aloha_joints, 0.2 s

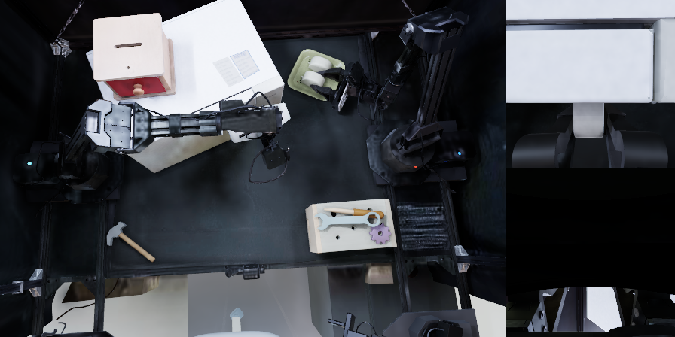R joints -73 30 69 -43 -82 -5, 252 -238 27, 47 84 -27, -87 49 0, 39. L joints 0 36 -37 18 99 70, 74 -21 167, 32 15 -94, 37 -93 -2, 17. Camera -239 -10 1010, 21 -1 -98, -6 -100 0
[0.004, 0.629, -0.651, 0.322, 1.731, 1.216, 0.28, -1.280, 0.522, 1.196, -0.743, -1.426, -0.094, 0.62]

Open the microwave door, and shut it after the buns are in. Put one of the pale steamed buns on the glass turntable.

[-0.054, 0.628, -0.647, 0.326, 1.709, 1.244, 0.00, -1.269, 0.529, 1.192, -0.731, -1.418, -0.092, 0.32]
